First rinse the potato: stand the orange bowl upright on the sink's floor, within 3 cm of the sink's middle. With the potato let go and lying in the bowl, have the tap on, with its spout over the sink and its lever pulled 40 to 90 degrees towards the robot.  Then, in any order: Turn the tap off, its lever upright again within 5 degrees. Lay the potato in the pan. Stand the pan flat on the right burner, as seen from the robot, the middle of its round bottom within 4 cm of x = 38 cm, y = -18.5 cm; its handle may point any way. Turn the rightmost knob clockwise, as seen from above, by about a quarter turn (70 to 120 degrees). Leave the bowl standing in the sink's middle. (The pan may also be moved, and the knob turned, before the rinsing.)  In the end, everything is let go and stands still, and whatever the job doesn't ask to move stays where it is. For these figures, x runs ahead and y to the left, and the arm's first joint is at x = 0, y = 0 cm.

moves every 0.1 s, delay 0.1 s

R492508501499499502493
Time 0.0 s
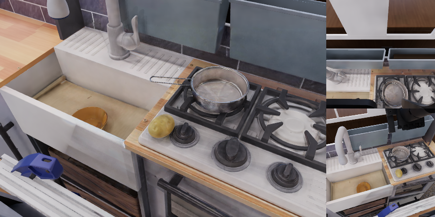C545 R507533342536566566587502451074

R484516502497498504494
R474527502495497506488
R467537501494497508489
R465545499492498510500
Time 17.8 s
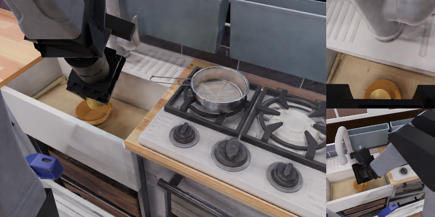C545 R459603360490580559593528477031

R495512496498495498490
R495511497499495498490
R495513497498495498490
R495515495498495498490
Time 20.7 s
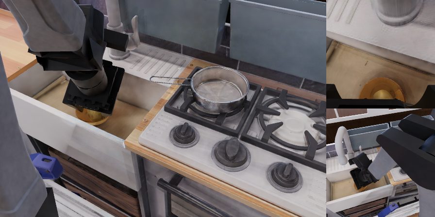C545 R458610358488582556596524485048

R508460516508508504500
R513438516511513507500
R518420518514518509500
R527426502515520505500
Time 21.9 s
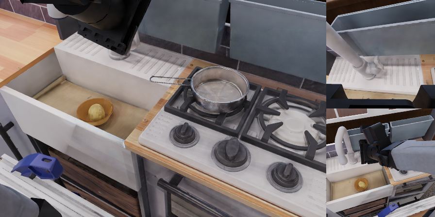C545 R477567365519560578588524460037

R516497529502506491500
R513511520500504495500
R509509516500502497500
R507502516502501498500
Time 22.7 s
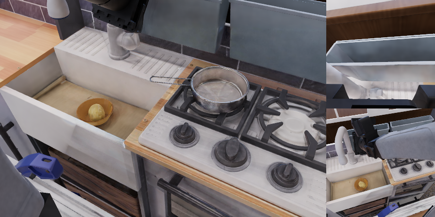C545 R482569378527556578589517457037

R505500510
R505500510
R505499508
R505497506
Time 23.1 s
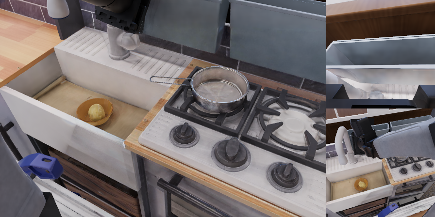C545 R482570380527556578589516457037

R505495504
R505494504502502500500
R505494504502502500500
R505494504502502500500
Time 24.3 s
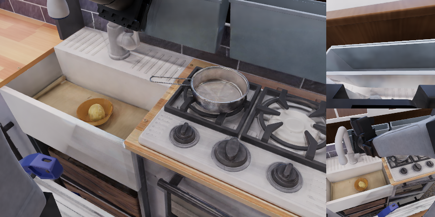C545 R483569382529555578588516456037

R500500500501500500463
R500501499500500500478
R500503498499500500491
R500502498499500500491
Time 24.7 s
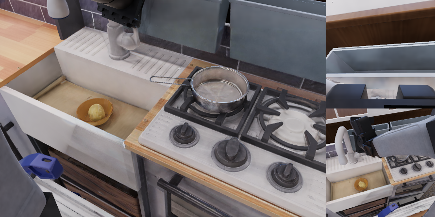C545 R483569382528554579588517457010

R500502498499500500491
R495504491
R490506483
R490507483
R489510478
R489513477
R488515476
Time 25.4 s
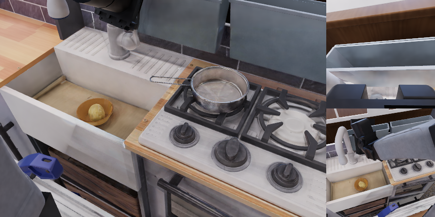C545 R482569380529552580588517456010

R489514479497500501491
R491515480496500501491
R491516481496500501491
R491518481496500502491
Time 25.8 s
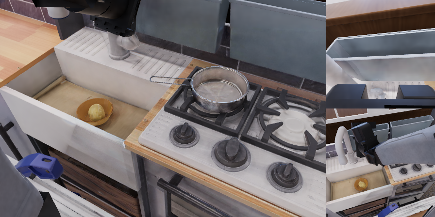C545 R481570378530551581588517456009

R491520480496500502491
R490522480495499502491
R491522480495499502491
R491521482494499502491
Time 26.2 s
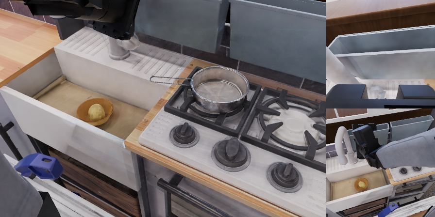C545 R480571377530549582588517457009

R491521482493499502491
R492520483493499502491
R492520483493499502491
R492520483493499502491
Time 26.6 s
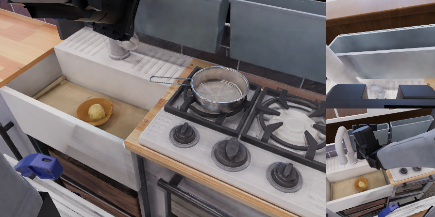C545 R480571376530549582588517457010

R493518485494500502491
R496513491496500502491
R500505497
hold
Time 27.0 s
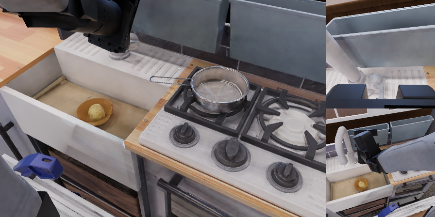C545 R478575372529554579588517456009

hold
R501501500499500499515
R500501500499500499515
R501500500500500499514
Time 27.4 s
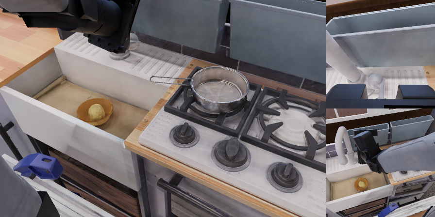C545 R478577371529555578588517456018

R502492507504500499500
R502490509504499499500
R501492507503499499500
R500493506
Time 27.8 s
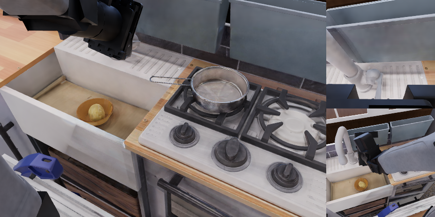C545 R478578370529556577588517455023

R497487497
R494483488
R492484480
R488487476
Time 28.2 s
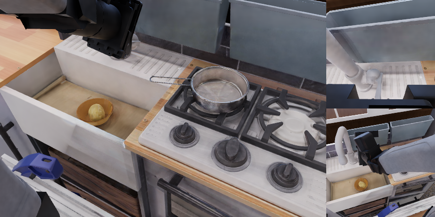C545 R477575369529555578588517456023

R488503478501500499488
R489516480499501500488
R494520488500501500493
R498519495
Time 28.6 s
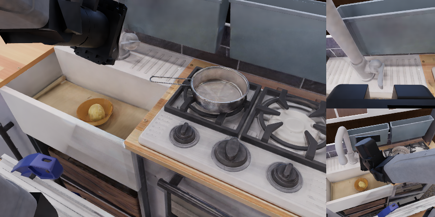C545 R474577364529554579589516457008

R506514505
R511513510497501501500
R512499514
R512481520
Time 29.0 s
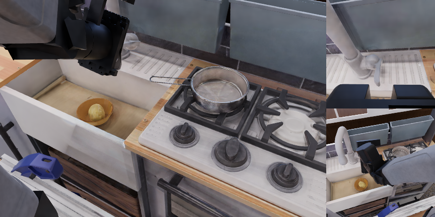C545 R475582364530556578588515455006

R508469523503498501500
R506468522503498500500
R508470523503498500500
R511467528504498500500
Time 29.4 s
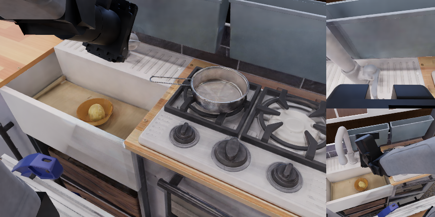C545 R478577369530557576588515454006

R509475524504498501500
R504486518
R501494512
R501495512
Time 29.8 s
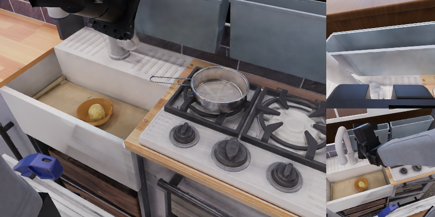C545 R481571375531554578588516455006

R502493512
R502493511
R501493508
R500494506
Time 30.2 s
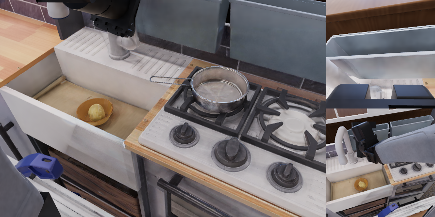C545 R481571377530554578588516455006

R500494505
R501494505
R500494505
R500495504
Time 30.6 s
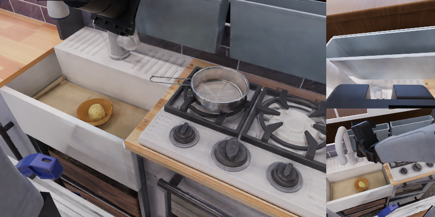C545 R481570378530554578588517455006

R500497503
hold
hold
hold
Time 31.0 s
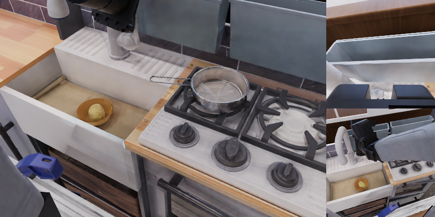C545 R481569379529554579588517456006

hold
R497502488496499502500
R493503477493497504500
R487503467491495506500
R483498463493494507500
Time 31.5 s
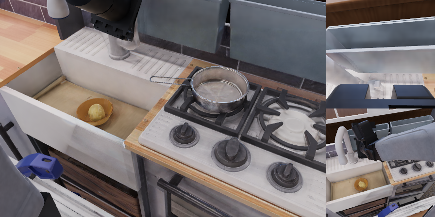C545 R480573374526562574589515456006

R483499464494494507500
R480513465492494508530
R477525467490494509530
R476529468489494509517
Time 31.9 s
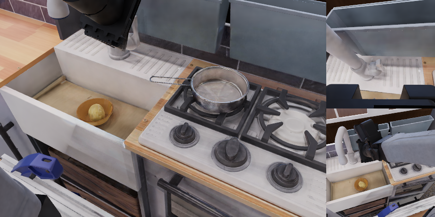C545 R476573365517570570590518460029

R473533472489494510508
R472536477488494510511
R471541479487494510505
R472544480487493507500
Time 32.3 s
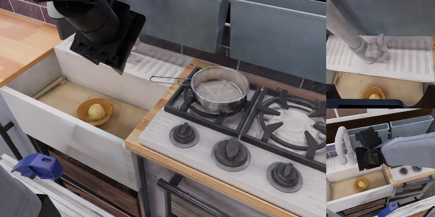C545 R471581359508578563591521463047

R477539483489493505500
R481533487492493503500
R485527490495494502500
R487522491496494501500
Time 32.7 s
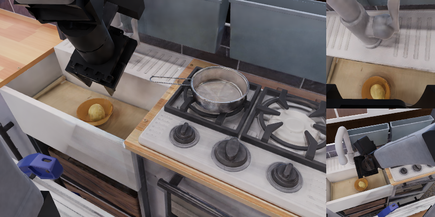C545 R465591357500584555592522466047

R489518489496495500500
R491517490496495499500
R492515491497495499500
R493516492498495498500
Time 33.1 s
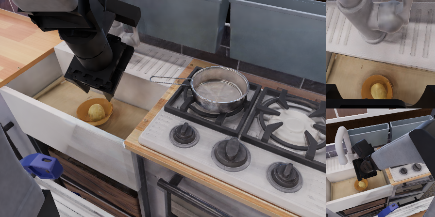C545 R464595357498585552593521469047

R493515493498495498500
R493516492498495498500
R494515491497496498500
R494511491498496499500
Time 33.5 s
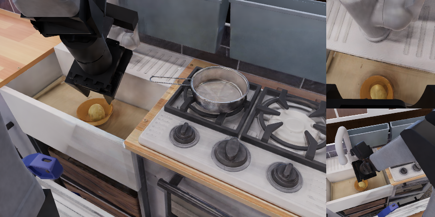C545 R463598357497585552594520472047

R495509491498497499500
R495507491
R495507491
R495507491
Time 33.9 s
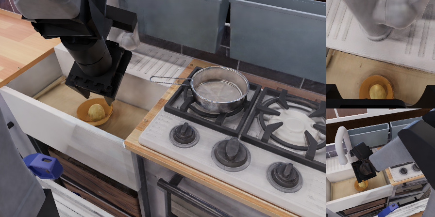C545 R463599357497586551595519474047

R496506492
R498504494
R499502497
R500501498
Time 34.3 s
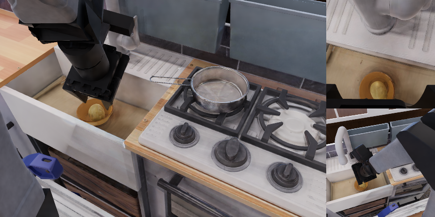C545 R462600355496586550595519475047

hold
hold
hold
R499506501501498500500
R498513500500496500500
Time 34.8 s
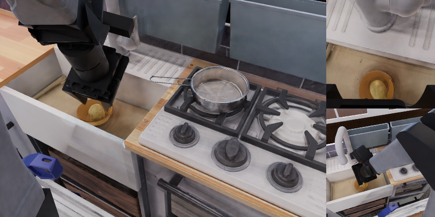C545 R462601355496586551595519475047

R498514498499497500500
R497515496498496500500
R497513500499496501500
R496512501499495501500
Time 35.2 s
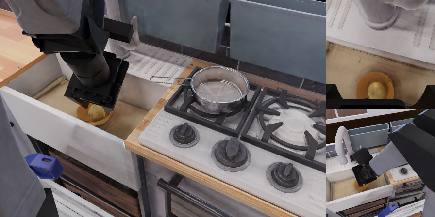C545 R462604356496586551596518478047

R497510500499496501500
R497509501499496501500
R496509503499496502500
R496509503499496502500
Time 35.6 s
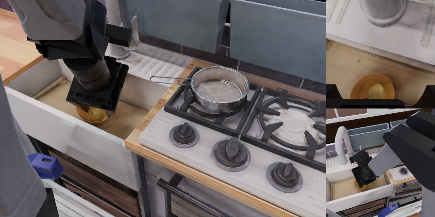C545 R461608356494586550597517481047

R496507505500496502500
R497502507501497501500
R498500507
R499499507
